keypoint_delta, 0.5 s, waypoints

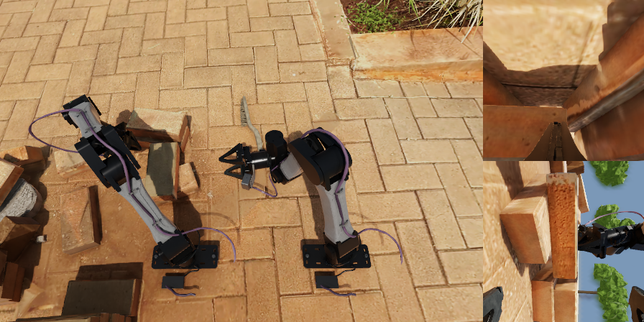R -73 870 450, -99 10 -12, -10 -99 1, 90. L -381 872 525, 46 88 9, -16 -2 99, 0. Camera 966, -2 88 47, 100 2 0

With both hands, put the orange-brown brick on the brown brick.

R489517501503504490501504485 L504506499509497492509494492
